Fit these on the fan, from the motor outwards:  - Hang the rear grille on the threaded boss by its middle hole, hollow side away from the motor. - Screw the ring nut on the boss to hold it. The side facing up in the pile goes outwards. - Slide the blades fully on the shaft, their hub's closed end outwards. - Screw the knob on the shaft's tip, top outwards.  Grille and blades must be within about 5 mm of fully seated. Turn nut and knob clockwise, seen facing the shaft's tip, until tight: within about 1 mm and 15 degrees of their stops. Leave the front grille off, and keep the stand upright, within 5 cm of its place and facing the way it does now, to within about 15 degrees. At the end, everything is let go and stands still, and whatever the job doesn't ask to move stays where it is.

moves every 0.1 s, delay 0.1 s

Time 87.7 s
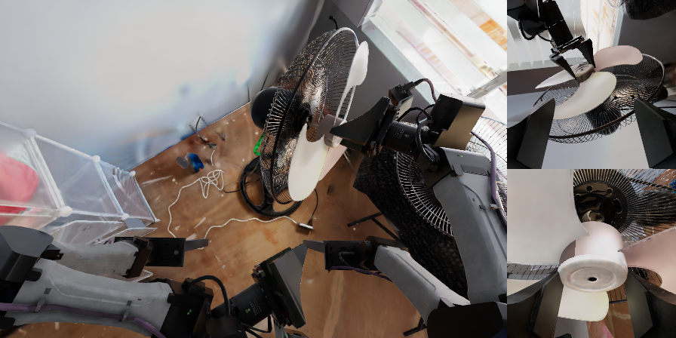C575 R547625309423536552544590504064 L519622240585519548485598487087

R499503499
R499502499
R499502499
hold
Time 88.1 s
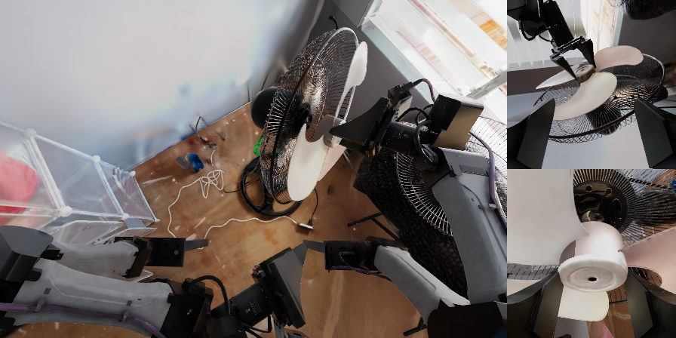C575 R546625309423536552544590503064 L519622240585519548485598487087

R499502501
R497503502
R495503504
R493504505
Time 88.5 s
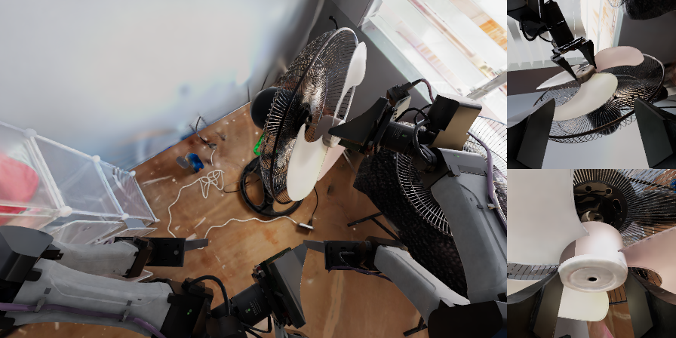C575 R546626310422536552544590504064 L519622240585519548485598487087

R490505507
R488507509
R487508510
R487508509
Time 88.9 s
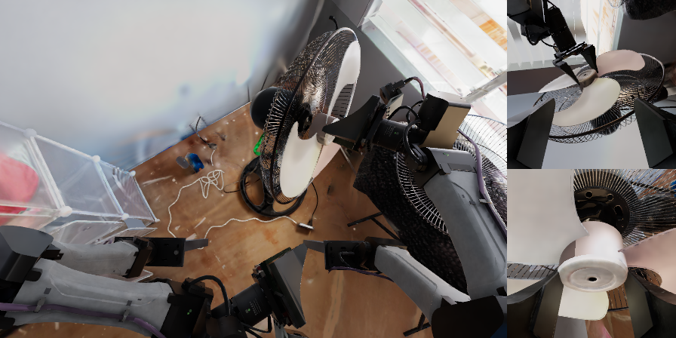C575 R542628312422536552544590504064 L519622240585519548485598487087

R490506507
R491505506
R492505505
R493505505
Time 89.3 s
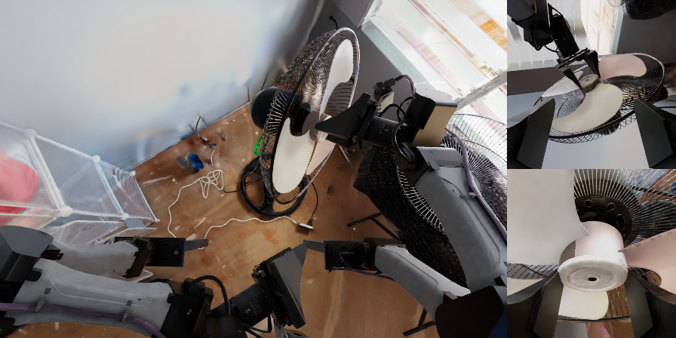C575 R539629314423536552544590504064 L519622240585519548485598487087

R493505505
R493505504
R494504503
R495504503
